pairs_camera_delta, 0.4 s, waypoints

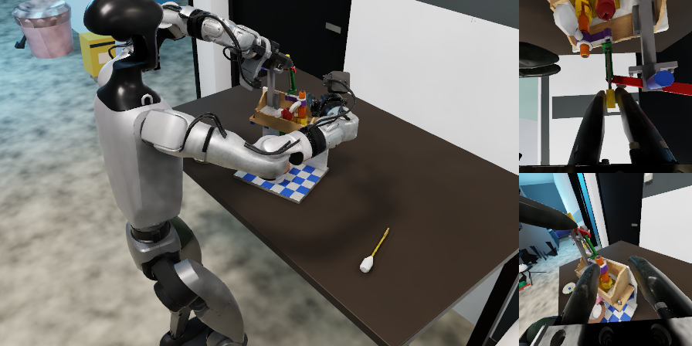R 144 -181 1095, -17 -49 85, 98 -7 16, 40. L 62 -265 1107, 63 9 77, -67 -45 59, 11. Camera 783, 0 -80 -60

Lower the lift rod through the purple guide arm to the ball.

R: position x=-1 y=+0 z=+1 rotation rx=+0.1 ry=+0.1 rz=+0.2 grip=-1 | L: position x=+2 y=+1 z=+1 rotation rx=-0.1 ry=-0.1 rz=+0.3 grip=-11
